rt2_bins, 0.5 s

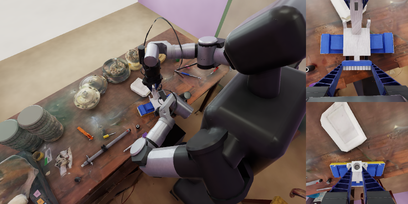R 465 -58 90, 1 0 -100, -38 -92 -1, 28. L 334 -5 46, 45 -17 -88, -36 -93 0, 83. Camera 49 386 910, 37 -39 -85, -72 -69 0

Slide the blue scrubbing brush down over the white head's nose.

0 128 128 128 128 128 128 255 129 128 125 128 128 128 149
